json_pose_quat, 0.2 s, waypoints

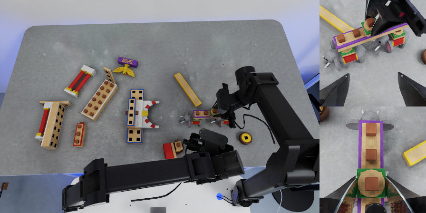R 305 -225 113, 0 45 -89, 100 0 0, 31. L 189 -183 157, 68 -26 -68, -36 -93 1, 61. Camera 5 -8 847, 41 0 -91, -1 -100 0
{"right": {"position": [0.305, -0.225, 0.113], "rotation": [0.166, -0.688, -0.688, -0.162], "gripper": 0.031}, "left": {"position": [0.189, -0.183, 0.157], "rotation": [0.075, 0.901, -0.165, 0.394], "gripper": 0.061}}

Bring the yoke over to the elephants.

{"right": {"position": [0.305, -0.225, 0.108], "rotation": [0.166, -0.688, -0.687, -0.162], "gripper": 0.000}, "left": {"position": [0.189, -0.184, 0.157]}}
